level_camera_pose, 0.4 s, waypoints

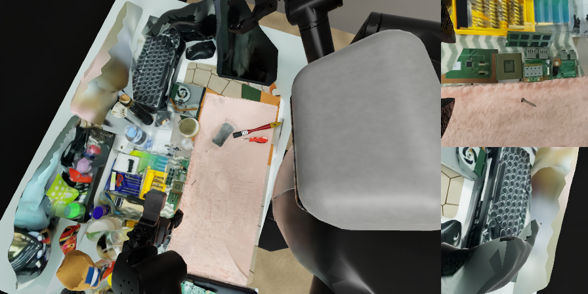R 20 638 563, -81 58 -2, -3 -1 100, 92. L -174 800 -50, 10 94 33, 96 0 -27, 56. Camera 866, 0 98 20, 100 0 0
R505659391419558498497499600092 L456700238510594533596500473056

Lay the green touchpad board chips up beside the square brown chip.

L460690230510594533596500473057
